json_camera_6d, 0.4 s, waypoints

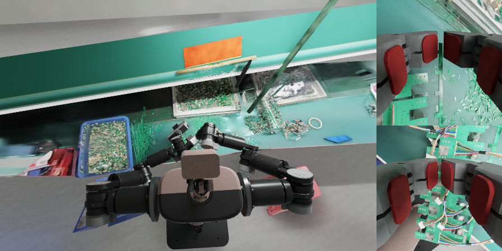R -17 159 1339, -30 37 88, 69 -55 47, 15. L -60 9 1432, 0 -14 99, 77 -63 -9, 10. Camera 1308, -2 -47 -88
{"right": {"position": [-0.017, 0.159, 1.339], "rotation": [-0.661, -0.745, 0.093, 0.690, -0.554, 0.466], "gripper": 0.015}, "left": {"position": [-0.060, 0.009, 1.432], "rotation": [-0.637, -0.763, -0.111, 0.771, -0.630, -0.092], "gripper": 0.010}}

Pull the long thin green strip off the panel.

{"right": {"position": [-0.016, 0.161, 1.341], "rotation": [-0.657, -0.747, 0.102, 0.694, -0.547, 0.468], "gripper": 0.016}, "left": {"position": [-0.039, -0.005, 1.432], "rotation": [-0.557, -0.824, -0.107, 0.829, -0.543, -0.133], "gripper": 0.009}}
